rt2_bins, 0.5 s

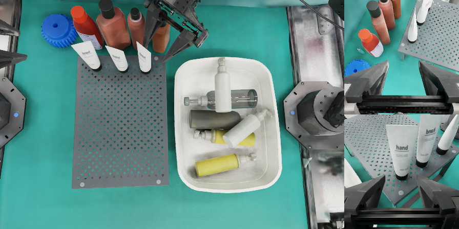R 121 2 182, -70 58 -42, 63 78 2, 50. L 80 261 278, 26 -68 -68, -93 -36 0, 46. Camera -127 -8 691, 18 -5 -98, 0 -100 5

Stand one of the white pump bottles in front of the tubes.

0 124 85 129 110 81 163 31 128 128 128 128 128 128 74
